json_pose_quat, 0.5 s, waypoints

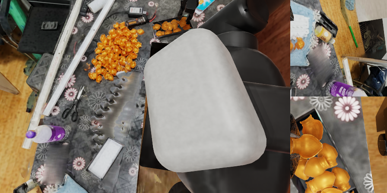R 27 -659 56, 3 5 -100, 100 -9 3, 28. L 377 441 252, 75 -33 -57, -39 -92 1, 92. Camera 161 42 900, 3 -23 -97, -99 -14 0
{"right": {"position": [0.027, -0.659, 0.056], "rotation": [0.009, -0.738, -0.674, -0.030], "gripper": 0.028}, "left": {"position": [0.377, 0.441, 0.252], "rotation": [0.097, 0.869, -0.176, 0.452], "gripper": 0.092}}

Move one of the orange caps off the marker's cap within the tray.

{"right": {"position": [0.009, -0.652, 0.056], "rotation": [0.013, -0.852, -0.520, -0.057], "gripper": 0.017}}
